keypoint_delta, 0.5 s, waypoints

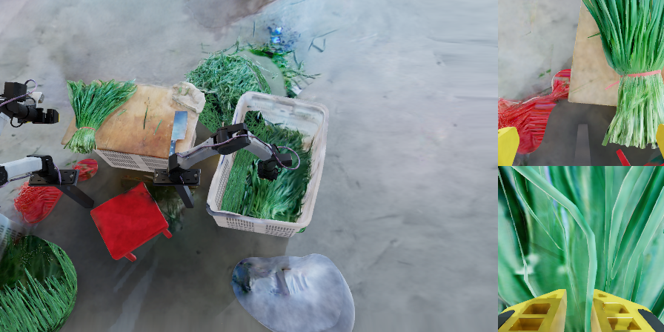R 83 1472 668, -3 100 0, 96 3 -29, 16. L -886 1138 801, 1 91 41, 100 0 0, 94. Camera 1703, 0 89 45, 100 0 0

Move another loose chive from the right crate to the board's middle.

R424342510521497542513496546 L500500500505500500496500500
